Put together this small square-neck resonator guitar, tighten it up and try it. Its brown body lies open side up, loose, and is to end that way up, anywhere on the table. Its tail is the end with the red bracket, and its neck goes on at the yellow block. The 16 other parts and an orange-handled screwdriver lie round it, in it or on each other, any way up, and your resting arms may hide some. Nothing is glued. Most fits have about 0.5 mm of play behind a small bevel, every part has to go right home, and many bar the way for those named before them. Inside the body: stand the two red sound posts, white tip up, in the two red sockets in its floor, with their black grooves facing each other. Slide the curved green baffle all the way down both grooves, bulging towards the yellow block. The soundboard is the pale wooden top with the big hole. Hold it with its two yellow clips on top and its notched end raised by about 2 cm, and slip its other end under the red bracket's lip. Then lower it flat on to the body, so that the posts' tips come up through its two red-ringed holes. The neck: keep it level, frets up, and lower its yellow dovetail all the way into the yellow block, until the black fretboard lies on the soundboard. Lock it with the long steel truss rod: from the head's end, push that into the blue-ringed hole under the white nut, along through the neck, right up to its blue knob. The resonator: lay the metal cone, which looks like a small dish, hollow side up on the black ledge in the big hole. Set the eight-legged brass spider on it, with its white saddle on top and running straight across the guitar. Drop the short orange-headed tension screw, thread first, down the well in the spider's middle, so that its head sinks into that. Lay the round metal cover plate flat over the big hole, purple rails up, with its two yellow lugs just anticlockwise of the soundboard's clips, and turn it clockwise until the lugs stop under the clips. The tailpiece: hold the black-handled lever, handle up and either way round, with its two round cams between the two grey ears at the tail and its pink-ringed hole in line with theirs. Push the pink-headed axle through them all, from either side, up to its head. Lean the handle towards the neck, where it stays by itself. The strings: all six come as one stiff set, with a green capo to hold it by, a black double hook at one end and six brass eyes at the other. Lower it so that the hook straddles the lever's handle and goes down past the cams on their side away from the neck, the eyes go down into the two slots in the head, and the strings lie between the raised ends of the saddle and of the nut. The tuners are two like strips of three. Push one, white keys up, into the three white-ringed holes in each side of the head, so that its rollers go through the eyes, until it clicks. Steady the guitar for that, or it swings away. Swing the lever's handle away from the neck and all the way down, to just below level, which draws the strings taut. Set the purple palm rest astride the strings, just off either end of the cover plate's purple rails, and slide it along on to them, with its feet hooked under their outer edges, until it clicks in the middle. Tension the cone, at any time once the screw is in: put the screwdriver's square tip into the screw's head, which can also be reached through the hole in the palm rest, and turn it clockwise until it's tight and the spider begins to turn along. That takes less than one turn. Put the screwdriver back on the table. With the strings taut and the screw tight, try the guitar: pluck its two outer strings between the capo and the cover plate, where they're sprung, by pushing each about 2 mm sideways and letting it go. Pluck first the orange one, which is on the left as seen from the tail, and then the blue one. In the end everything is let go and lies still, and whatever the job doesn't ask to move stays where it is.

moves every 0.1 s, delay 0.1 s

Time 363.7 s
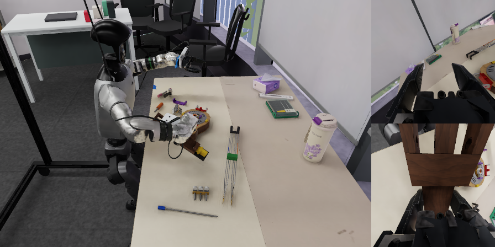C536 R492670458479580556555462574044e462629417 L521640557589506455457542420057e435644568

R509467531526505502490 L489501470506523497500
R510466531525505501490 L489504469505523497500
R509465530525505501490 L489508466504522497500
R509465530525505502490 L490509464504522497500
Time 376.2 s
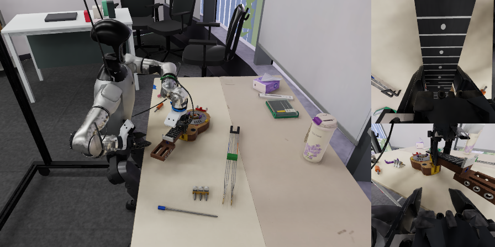C536 R461677465584526548550500413055e422636409 L492679476499600500411499546044e481625516

hold
hold
L501502500
L501505501
L500505501
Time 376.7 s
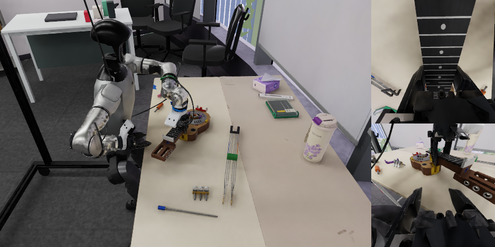C536 R461677465584526548550500413055e422636409 L493679476500600500411500545044e481625516

L500504500
hold
hold
hold
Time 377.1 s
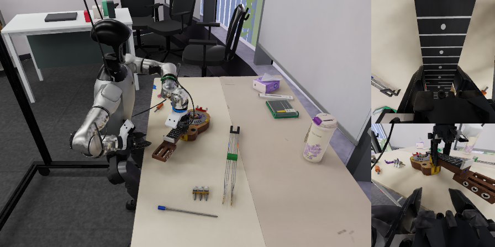C536 R461677465584526548550500413055e422636409 L493680476500600500411500545044e481626516

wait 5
L499502500
L499504501
L500505501
L501505500
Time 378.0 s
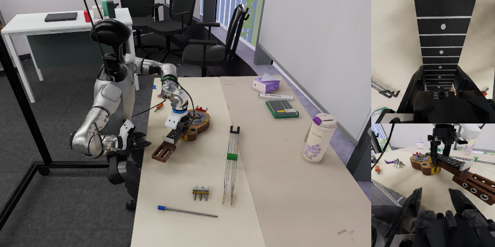C536 R461677465584526548550500413055e422636409 L493681476499600500411499545044e481627516

L501504500
L500504500
L500505501
L501505500
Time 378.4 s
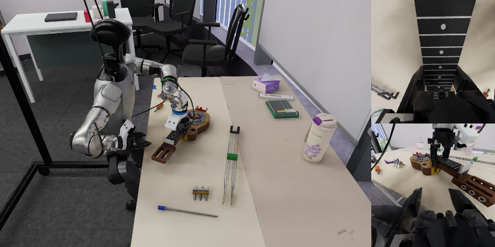C536 R461677465584526548550500413055e422636409 L493683476499600500411499545044e481628516

L501506500
L501507500
L500506501
L500506500
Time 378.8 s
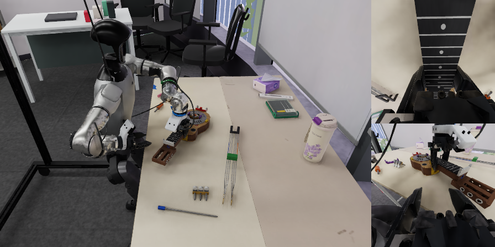C536 R461677465584526548550500413055e422636409 L493685476500600500411500545044e480629516

L500506500
L500507500
L500507500
L500508500
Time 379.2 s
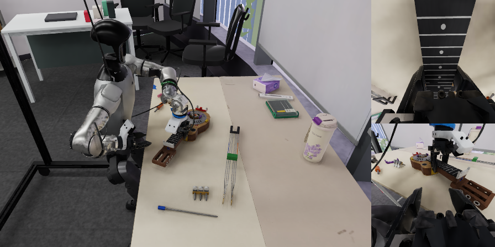C536 R461677465584526548550500413055e422636409 L493687476500600500411500545044e480631516

L500507500
L500507500
L500507500
L500507501
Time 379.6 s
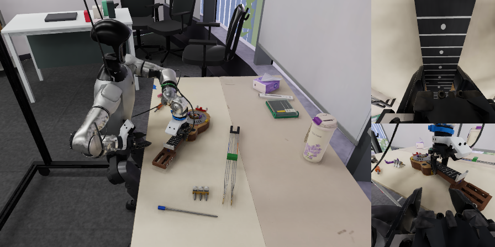C536 R461677465584526548550500413055e422636409 L493690476500600500411500545044e480632515

L500504500
L500502500
L500502501
L500502501
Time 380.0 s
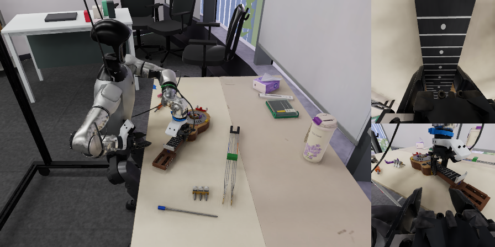C536 R461677465584526548550500413055e422635409 L493690476499600500411499545044e480633515

L500502501
L500500500
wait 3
R500496497501501503469
R499492495502502506469
R499501486504505511481
